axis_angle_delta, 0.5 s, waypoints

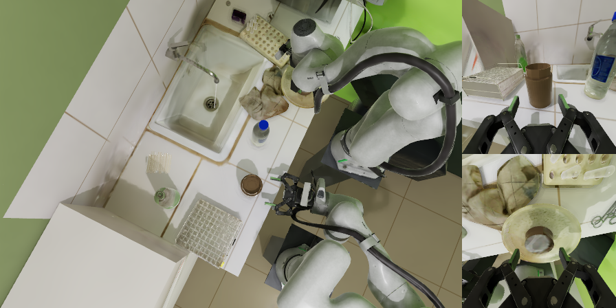R 261 -387 90, -24 5 -97, -22 -97 0, 91. L 217 45 64, 97 23 -5, 23 -97 -3, 91. Camera 283 209 1526, 8 -15 -99, -90 -45 0

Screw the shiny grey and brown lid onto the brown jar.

right rotation: 0.72 -0.70 0.02 0.1; gripper: 9.0
left position: 0.2 -0.4 0.0; rotation: -0.91 -0.08 -0.40 2.0; gripper: 9.1
